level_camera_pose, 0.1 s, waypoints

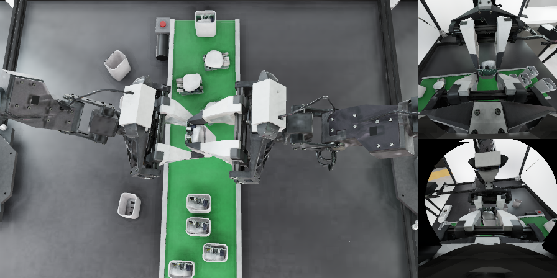R -32 621 189, -96 29 7, 8 2 100, 34. L -29 673 190, 89 46 -7, -9 1 -100, 42. Camera 817, -2 96 28, 100 2 0
R492655297404529507508502600034 L493668298589546493491501400042

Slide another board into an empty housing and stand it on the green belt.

R493659297405530506507501600000 L493668297589546493491501400000
